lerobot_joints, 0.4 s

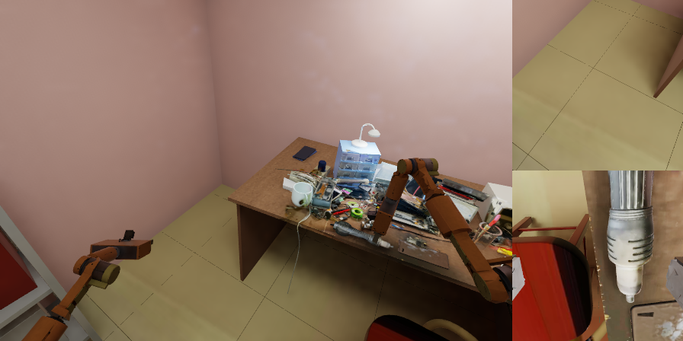R joints 144 -71 -88 -51 23 107 -51, 681 -443 85, -1 0 -100, 80 -60 0, 68. L joints 71 99 -93 -81 8 46 -15, 685 438 27, 79 -3 -61, -3 -100 1, 84. Base. Head 0 34. Camera 69 1 755, 84 0 -55, 0 -100 0
{"right_j1.pos": 143.6, "right_j2.pos": -71.1, "right_j3.pos": -88.4, "right_j4.pos": -51.5, "right_j5.pos": 23.3, "right_j6.pos": 106.6, "right_j7.pos": -50.5, "right_grip.pos": 81, "left_j1.pos": 71.3, "left_j2.pos": 98.8, "left_j3.pos": -93.0, "left_j4.pos": -81.3, "left_j5.pos": 8.5, "left_j6.pos": 45.9, "left_j7.pos": -15.5, "left_grip.pos": 100, "forward.pos": 0.0, "left.pos": 0.0, "turn_left.pos": 0.0, "pan.pos": 0.0, "tilt.pos": 33.7}

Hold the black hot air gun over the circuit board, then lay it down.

{"right_j1.pos": 143.6, "right_j2.pos": -71.1, "right_j3.pos": -88.4, "right_j4.pos": -51.5, "right_j5.pos": 23.3, "right_j6.pos": 106.6, "right_j7.pos": -50.5, "right_grip.pos": 81, "left_j1.pos": 71.3, "left_j2.pos": 98.8, "left_j3.pos": -93.0, "left_j4.pos": -81.3, "left_j5.pos": 8.5, "left_j6.pos": 45.9, "left_j7.pos": -15.5, "left_grip.pos": 100, "forward.pos": 19.6, "left.pos": 0.8, "turn_left.pos": 2.0, "pan.pos": 0.0, "tilt.pos": 33.7}
